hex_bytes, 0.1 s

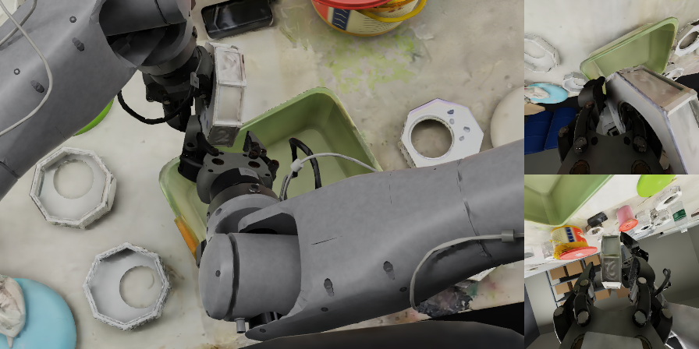R -50 753 238, -21 66 72, -96 -29 -1, 62. L -74 808 291, 19 97 -13, 98 -17 13, 22. Camera 1027, 0 97 25, 100 0 0

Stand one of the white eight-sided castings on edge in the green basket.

7F77F78248008098057D0800800800800800800FFF
